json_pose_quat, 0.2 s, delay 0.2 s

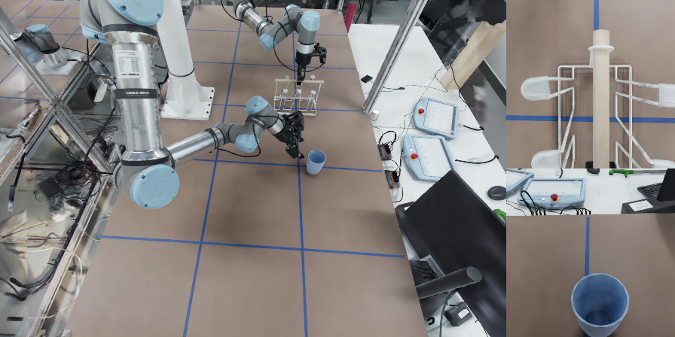R 590 -427 153, 67 -2 -74, -2 -100 1, 88. L 590 -8 181, -1 0 -100, 1 -100 0, 15. Camera 416 -1134 1018, -3 57 -82, 100 6 0
{"right": {"position": [0.590, -0.427, 0.153], "rotation": [0.006, 0.934, -0.007, 0.358], "gripper": 0.088}, "left": {"position": [0.590, -0.008, 0.181], "rotation": [0.002, -1.000, -0.006, 0.004], "gripper": 0.015}}

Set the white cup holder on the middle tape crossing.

{"right": {"rotation": [0.007, 0.934, -0.007, 0.358]}, "left": {"position": [0.589, -0.010, 0.168], "rotation": [0.001, -1.000, -0.005, 0.003], "gripper": 0.000}}
